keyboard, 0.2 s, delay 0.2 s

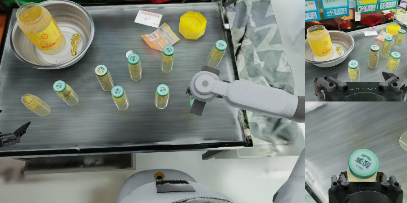R 199 916 360, 11 96 27, -93 1 36, 62. L -425 671 197, 28 57 77, 93 2 -36, 102. Camera 1015, 0 94 34, 100 0 0

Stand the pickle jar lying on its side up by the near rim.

R> r8 s24 k11 e6 j7 x41
